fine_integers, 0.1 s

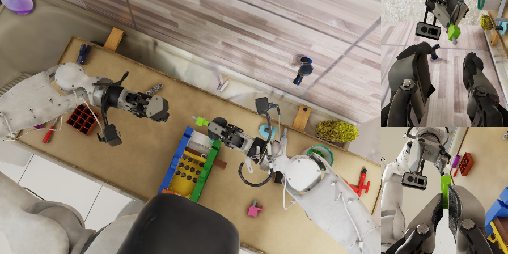R 379 28 211, 11 99 -12, 33 -15 -93, 5. L 357 149 216, 6 -100 2, -6 -2 -100, 31. Camera 189 1 1060, 19 8 -98, 40 -91 0
37934,2761,21076,-16871,-2019,-3398,511,35729,14906,21556,1326,-21947,22375,3143

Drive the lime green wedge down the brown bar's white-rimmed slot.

36721,3683,20556,-16553,-1490,-2463,0,33825,14548,19837,-8,-22153,22194,3094
